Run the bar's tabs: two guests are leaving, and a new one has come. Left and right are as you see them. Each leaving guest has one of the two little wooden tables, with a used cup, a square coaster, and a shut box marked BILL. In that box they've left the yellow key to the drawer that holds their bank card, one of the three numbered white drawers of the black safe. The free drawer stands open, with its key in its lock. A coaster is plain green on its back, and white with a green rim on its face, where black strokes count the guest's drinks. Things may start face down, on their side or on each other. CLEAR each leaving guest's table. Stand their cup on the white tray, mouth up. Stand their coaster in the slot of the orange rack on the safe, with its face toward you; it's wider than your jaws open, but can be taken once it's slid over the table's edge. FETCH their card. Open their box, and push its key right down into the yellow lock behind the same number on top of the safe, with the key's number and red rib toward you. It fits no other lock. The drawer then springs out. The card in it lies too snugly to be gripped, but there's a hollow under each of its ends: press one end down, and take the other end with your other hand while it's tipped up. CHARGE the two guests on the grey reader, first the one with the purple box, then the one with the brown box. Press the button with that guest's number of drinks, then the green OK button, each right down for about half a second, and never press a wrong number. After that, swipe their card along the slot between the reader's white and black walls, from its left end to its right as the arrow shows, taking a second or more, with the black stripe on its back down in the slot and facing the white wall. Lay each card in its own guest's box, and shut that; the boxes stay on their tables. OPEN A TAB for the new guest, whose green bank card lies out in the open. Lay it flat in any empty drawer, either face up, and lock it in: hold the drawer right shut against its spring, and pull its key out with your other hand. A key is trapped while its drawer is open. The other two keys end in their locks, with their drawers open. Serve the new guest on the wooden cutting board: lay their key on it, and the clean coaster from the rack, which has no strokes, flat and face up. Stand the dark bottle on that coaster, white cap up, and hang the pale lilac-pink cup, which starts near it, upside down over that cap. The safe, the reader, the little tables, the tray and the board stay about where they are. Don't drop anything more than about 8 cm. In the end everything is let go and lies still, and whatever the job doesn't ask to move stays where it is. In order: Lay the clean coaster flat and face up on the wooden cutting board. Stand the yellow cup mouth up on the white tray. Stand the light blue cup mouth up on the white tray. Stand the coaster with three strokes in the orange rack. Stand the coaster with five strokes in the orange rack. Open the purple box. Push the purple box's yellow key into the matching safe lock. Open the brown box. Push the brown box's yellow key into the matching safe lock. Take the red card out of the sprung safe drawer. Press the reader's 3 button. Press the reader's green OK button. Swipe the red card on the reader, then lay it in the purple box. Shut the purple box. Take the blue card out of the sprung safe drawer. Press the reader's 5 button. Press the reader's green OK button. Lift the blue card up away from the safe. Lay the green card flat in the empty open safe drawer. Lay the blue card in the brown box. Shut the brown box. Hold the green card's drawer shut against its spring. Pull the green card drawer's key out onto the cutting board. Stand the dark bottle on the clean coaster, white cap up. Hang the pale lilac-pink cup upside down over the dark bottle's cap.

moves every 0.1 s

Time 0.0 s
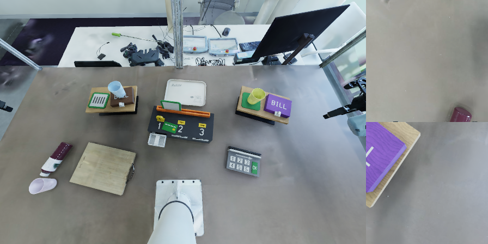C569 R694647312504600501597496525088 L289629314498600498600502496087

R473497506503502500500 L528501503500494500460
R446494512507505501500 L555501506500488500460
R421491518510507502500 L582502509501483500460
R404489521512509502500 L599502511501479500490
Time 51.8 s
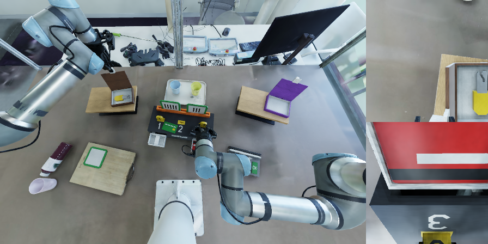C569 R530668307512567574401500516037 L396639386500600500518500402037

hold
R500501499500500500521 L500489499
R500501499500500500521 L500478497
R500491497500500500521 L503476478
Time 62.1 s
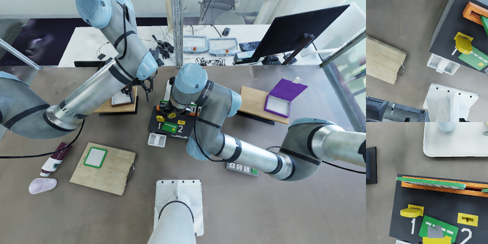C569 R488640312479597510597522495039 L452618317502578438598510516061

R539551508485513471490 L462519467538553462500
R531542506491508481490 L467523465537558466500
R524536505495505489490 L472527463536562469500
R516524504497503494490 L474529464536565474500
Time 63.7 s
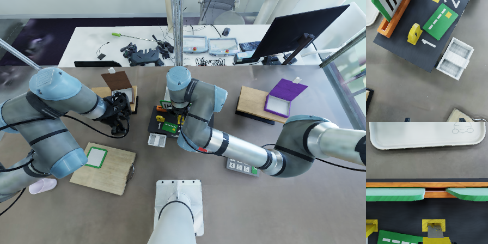C569 R498654313500600500599500484039 L434635297508600503534500406061

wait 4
R500503500
R500507500
R500509500
R500511500
R501512499
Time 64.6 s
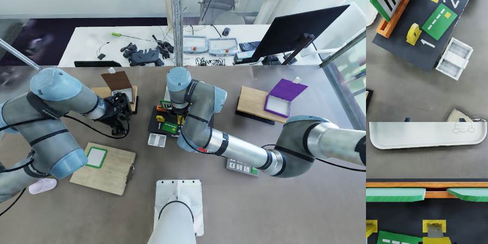C569 R498655313500600500599500484039 L434635296508600503534500406061

R501513498
R501514498
R501515498
R501516499
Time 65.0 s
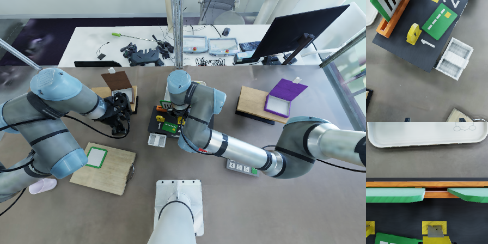C569 R498658313500600500599500484039 L434635296508600503534500406061

R501517499
R501517500
R501518500
R501518500
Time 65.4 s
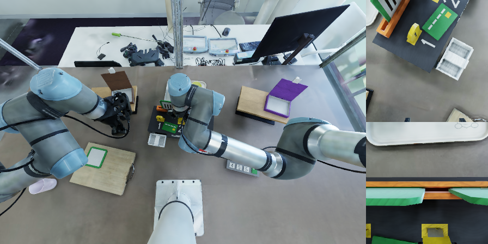C569 R498661313500600500599500484039 L434635296508600503534500406061

R501518500
R501517499
R501516499
R500514499
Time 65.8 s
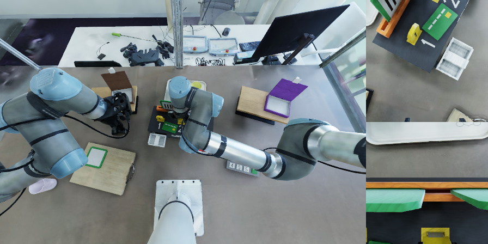C569 R498665313500600501599500484039 L434635296508600503534500406061

R500513499
R500510499
R500507499
R501505499
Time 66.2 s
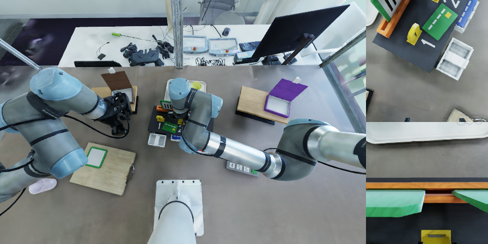C569 R498666313500600501599500484039 L434635296508600503534500406061

R501504499
R500500500
hold
hold
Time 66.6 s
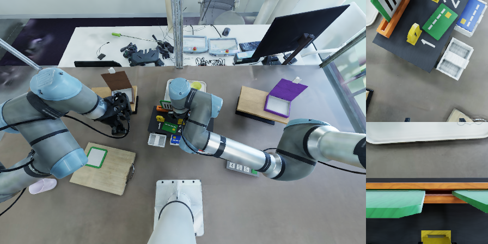C569 R498667313500600501599500484039 L434635296508600503534500406061

hold
hold
hold
hold
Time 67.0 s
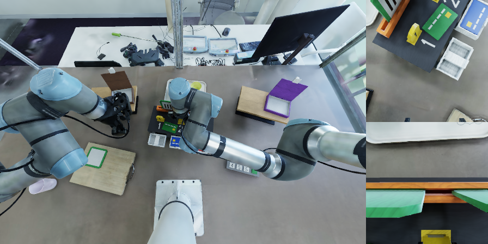C569 R498666313500600500599500484039 L434635296508600503534500406061

hold
hold
hold
R500500500501500500520
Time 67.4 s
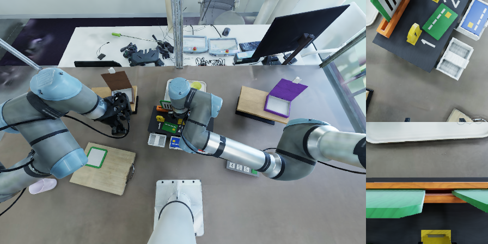C569 R498666313500600500599500484039 L434635296508600503534500406061

R500500501501500500520
R500489500501500500520
R500478500501500500520
R500467499500500500516 L526503492500506498500
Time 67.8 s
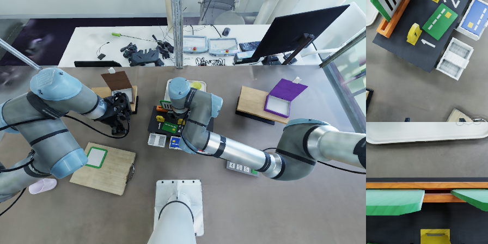C569 R498665313500600501599500484058 L434635296508600503534500406061

R500459500 L552506484500512497500
R514461487501500504460 L577509477500517496500
R527464474501500508460 L594511472500520495500
R545471457502500513460 L603512469500522495500
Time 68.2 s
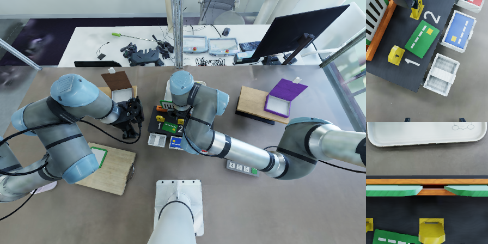C569 R499657312499600501599501484058 L447636293511599502524499403061

R560477444502500516490 L607512468500523494500
R568480435503500518460 L609512467500523494500
R572481428503499519471 L609512466501523494500
R574481426503500520482 L605516469501522494500
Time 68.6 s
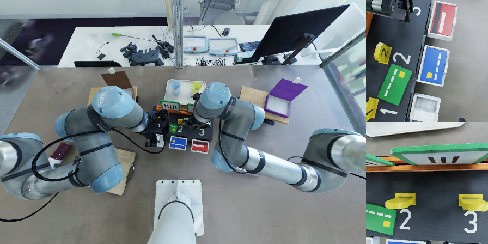C569 R514652299486599503598514484018 L472639285516599500506499400061

R575481425503500520482 L601519471501521494500
R571484430503500519494 L589529479501517495500
R566488434503500518500 L577537486501514496500
R550500448502500515500 L561548495501509498500
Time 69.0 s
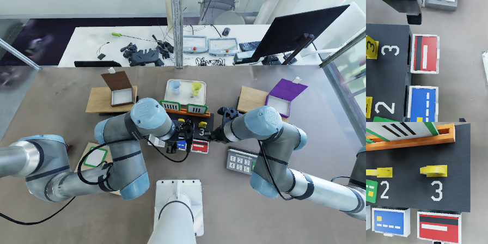C569 R533649280469595505594532485000 L497646279520598497488500401061

R536511461502500513500 L549557502501506499500
R516528479501500509500 L536553506500503499500
R500542494501500506500 L526546507
R489553506500500503500 L516532505
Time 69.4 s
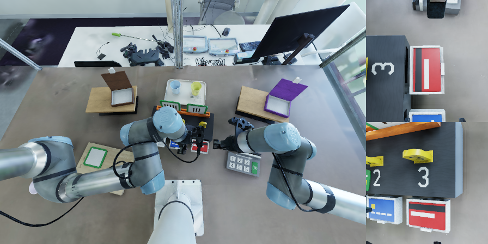C569 R539654273461592506591540486000 L506658280521598497484500401061

R482559513 L510519503
R481552513 L506510501
R483543512 L503505501
R488529508 L502502500
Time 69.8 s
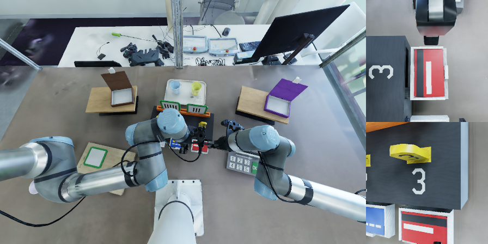C569 R535666276460592506590540486000 L508662280521598497484500401061

R492518505
R496509502
R497504501
R498502500
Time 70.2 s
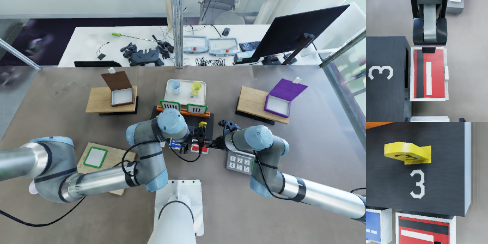C569 R534670277460592506590540485000 L508662280521598497484500401061

hold
hold
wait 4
R499505500 L505503500
R497511500 L510506500
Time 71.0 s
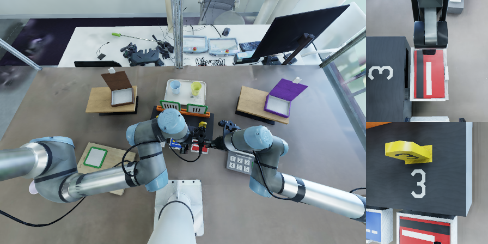C569 R533671277460591506590540485000 L509662280521598497484500401061

R496516500 L515509500
R495519501 L518511500
R496518501 L520512499
R498515501 L521513499
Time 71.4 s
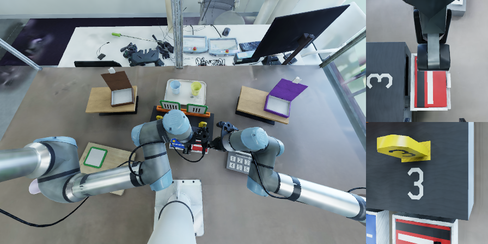C569 R532675277460591506590540485000 L512664280521598497484500401061

R499513500 L519514499
R500511500 L518515499
R500508500 L514516499
R500505500 L511517499
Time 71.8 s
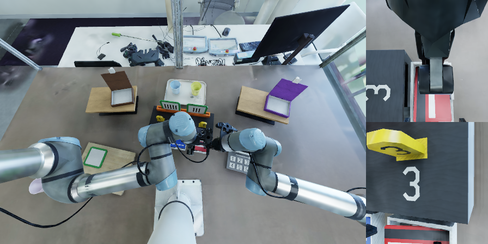C569 R532677277460591506590540486000 L517668280521598497484500401061

R500503500 L509518500
L507519500
L506519500
L505518500
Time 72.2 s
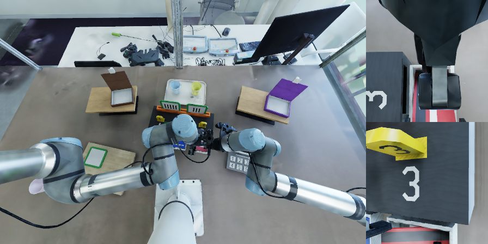C569 R532678277460591506590541486000 L518672280521598497484500401061

L503514500
L502509500
L501505500
L501503500
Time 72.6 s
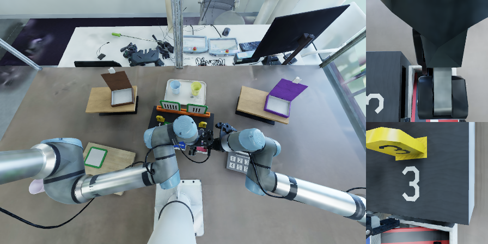C569 R532678277460591506590541486000 L519675280521598497484500401061

L501501500500500500460
L501501500500500500460
L501500500500500500460
hold
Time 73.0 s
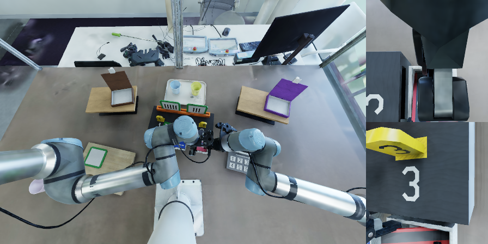C569 R532678277460591506590541486000 L519675280521598497484500401054

L500500500500500500460
L500500500500500500460
R505490500 L500500500500500500460
R509480499
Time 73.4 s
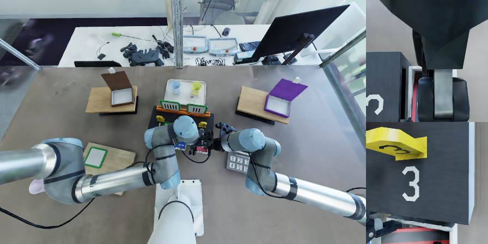C569 R532677277460591506590540485000 L519675280521598497484500401054

R514470498
R517463498
R529456493 L495494500
R541452487 L490488501
